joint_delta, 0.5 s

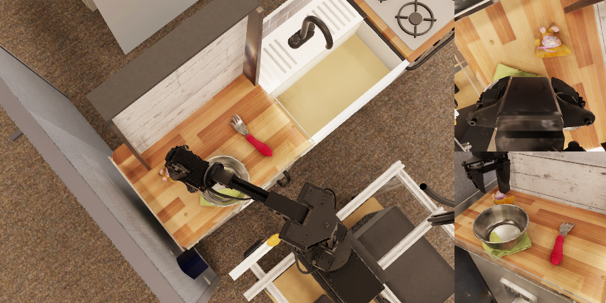R joints 23 13 11 1 66 -47, 306 130 106, -2 -1 -100, 93 -36 -2, 49. Camera 122 184 1194, 15 -13 -98, -63 -78 1

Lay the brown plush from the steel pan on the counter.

R481455550494482489500
